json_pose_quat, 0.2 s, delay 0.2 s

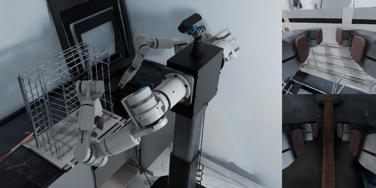R 656 -166 21, 47 6 -88, 12 -99 0, 61. L 468 268 49, 13 -33 -93, 5 94 -33, 45. Camera -589 1270 1299, 49 -67 -56, -81 -59 0
{"right": {"position": [0.656, -0.166, 0.021], "rotation": [0.015, -0.968, -0.056, -0.244], "gripper": 0.061}, "left": {"position": [0.468, 0.268, 0.049], "rotation": [0.071, 0.013, 0.983, -0.168], "gripper": 0.045}}

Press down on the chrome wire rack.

{"right": {"position": [0.657, -0.168, 0.020], "rotation": [0.015, -0.968, -0.055, -0.244], "gripper": 0.059}, "left": {"position": [0.468, 0.268, 0.048]}}
